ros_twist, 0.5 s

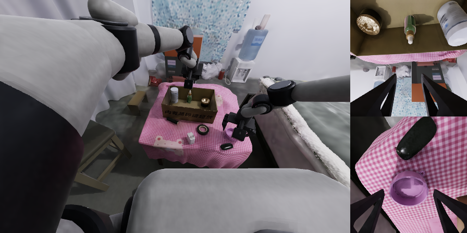R 371 -227 33, -1 -1 -100, 50 87 -1, 85. L 648 -37 180, 53 -15 -83, 27 96 0, 43. Base. Camera 65 59 461, 70 1 -72, 0 -100 -1

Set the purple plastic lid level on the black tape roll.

right_twist: {linear: {x: 0.001, y: 0.002, z: -0.019}, angular: {x: 0.01, y: -0.02, z: 0.01}}
right_gripper: {position: 0.083}
left_twist: {linear: {x: 0.000, y: 0.000, z: 0.000}, angular: {x: 0.00, y: 0.00, z: 0.00}}
left_gripper: {position: 0.044}
cmd_vel: {linear: {x: 0.000, y: 0.000}, angular: {z: 0.000}}
